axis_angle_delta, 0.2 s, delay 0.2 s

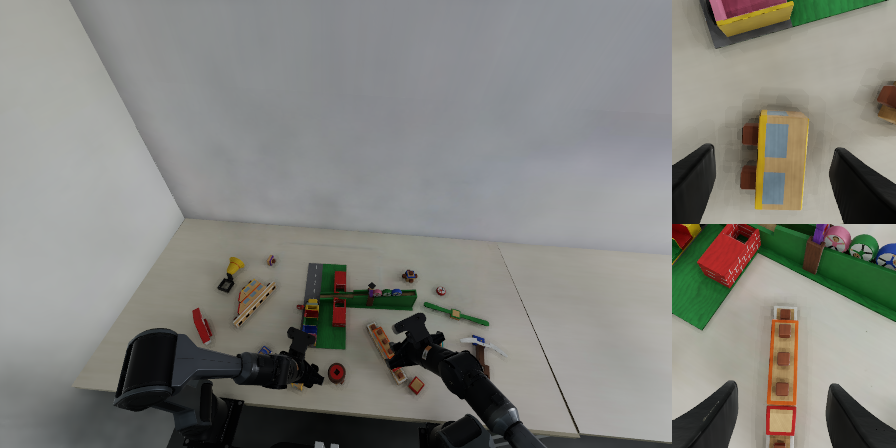R 196 -183 167, 50 29 -81, 51 -86 1, 50. L 130 89 57, 25 -9 -96, -28 -96 1, 66. Camera -93 -7 906, 69 4 -72, 10 -99 3

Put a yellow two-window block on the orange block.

right position: 0.0 0.0 0.0; rotation: 0.23 0.74 -0.63 0.1; gripper: 5.1
left position: -0.1 0.3 -0.3; rotation: 0.93 0.30 -0.23 0.6; gripper: 6.6
